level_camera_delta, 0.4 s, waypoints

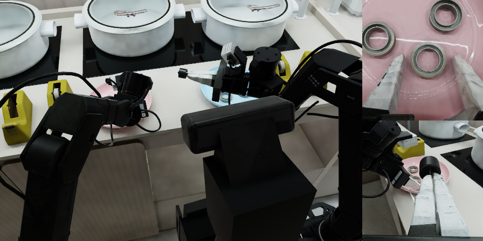R 25 486 555, -97 1 26, 26 1 97, 4. L -161 642 570, -20 70 68, 96 0 28, 56. Camera 658, 0 77 64, 100 0 0

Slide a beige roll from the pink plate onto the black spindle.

R500498500501500501496 L500500500500500500444
